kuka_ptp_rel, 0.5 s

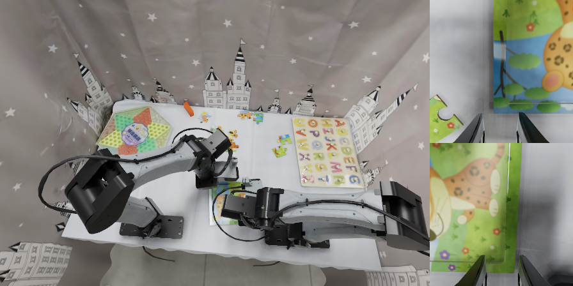R joints 82 63 31 -55 11 74, 53 -83 41, 20 3 -98, 13 -99 0, 26. L joints -45 79 42 -45 7 37, 153 50 42, 1 -18 -98, -99 -13 1, 26. Camera -120 20 827, 47 3 -88, 6 -100 0

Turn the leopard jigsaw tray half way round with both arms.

R: PTP_REL {A1 1.87, A2 0.26, A3 -4.53, A4 3.98, A5 0.17, A6 4.46}
R: GRIP(26.7)
L: PTP_REL {A1 -0.84, A2 3.62, A3 -0.55, A4 4.09, A5 0.10, A6 0.34}
L: GRIP(25.9)
